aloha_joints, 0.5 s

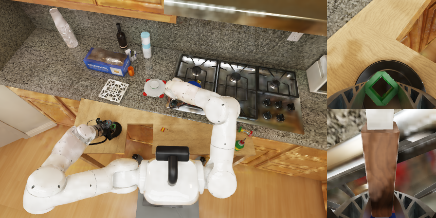R joints -142 88 128 -83 29 6 57, 533 -86 51, 32 -25 -91, 61 79 0, 22. L joints 64 48 -33 -129 -65 -1 -25, 314 364 55, 50 -25 -83, -74 -62 -27, 33. Camera -111 20 1102, 47 3 -88, 3 -100 -1
[1.112, 0.845, -0.567, -2.260, -1.130, -0.015, -0.439, 0.38, -2.476, 1.538, 2.235, -1.441, 0.510, 0.107, 0.991, 0.25]

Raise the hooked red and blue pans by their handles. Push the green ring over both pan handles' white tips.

[1.083, 0.800, -0.516, -2.260, -0.797, -0.259, -0.364, 0.00, -2.476, 1.538, 2.234, -1.441, 0.510, 0.107, 0.991, 0.00]
